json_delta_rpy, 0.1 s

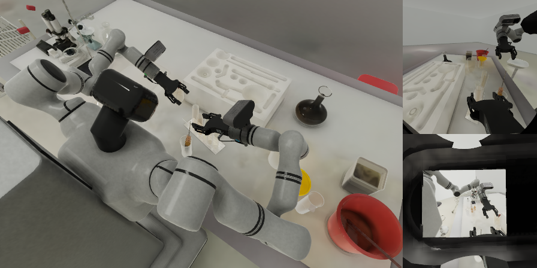R 266 -59 297, 4 91 -42, 99 -7 -7, 51. L 373 115 219, 13 -82 -55, -98 -17 3, 66. Camera -94 -313 902, 44 31 -84, 57 -82 0

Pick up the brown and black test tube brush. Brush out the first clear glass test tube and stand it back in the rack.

{"right": {"position": {"x": -0.1, "y": 4.8, "z": -9.4}, "grip": 0.63}, "left": {"position": {"x": 1.9, "y": -7.8, "z": -6.8}, "rotation": {"roll": 0.0, "pitch": -0.1, "yaw": 0.1}, "grip": 0.89}}
